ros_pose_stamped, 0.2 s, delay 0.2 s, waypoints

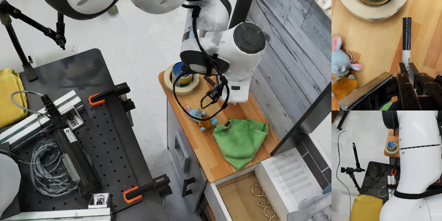R 631 112 57, 8 20 -98, 92 36 14, 11. Camera 297 -308 923, 16 43 -89, 94 -34 0
pose: {position: {x: 0.6314, y: 0.1120, z: 0.0574}, orientation: {x: -0.557, y: -0.823, z: -0.104, w: 0.025}}
gripper: {position: 0.0108}

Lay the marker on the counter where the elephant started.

pose: {position: {x: 0.6490, y: 0.1158, z: 0.0219}, orientation: {x: -0.568, y: -0.815, z: -0.108, w: 0.019}}
gripper: {position: 0.0000}
